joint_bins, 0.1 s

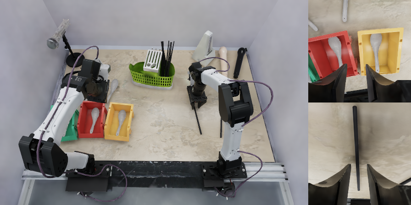R joints 13 118 81 -53 -1 7, 335 -211 22, 0 0 -100, 13 -99 0, 30. L joints -12 76 70 -57 -1 -2, 279 247 188, 44 -9 -89, -18 -98 1, 30. Camera -152 11 975, 47 0 -88, 1 -100 0

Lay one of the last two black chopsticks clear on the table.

128 128 128 128 128 128 91 128 128 128 128 128 128 92
